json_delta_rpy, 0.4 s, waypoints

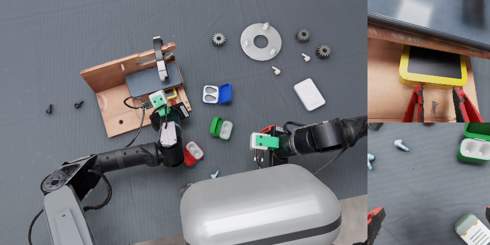R 263 -154 102, 11 44 -89, 94 -32 -5, 98. L 480 61 37, 76 -11 -63, 11 -95 30, 27. Camera 165 84 1024, 24 -5 -97, -21 -98 0

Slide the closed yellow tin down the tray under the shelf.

{"right": {"position": {"x": 0.1, "y": -0.1, "z": 0.0}, "grip": 1.00}, "left": {"position": {"x": 20.8, "y": 3.1, "z": -0.4}, "rotation": {"roll": 0.1, "pitch": 0.2, "yaw": 0.1}, "grip": 0.26}}
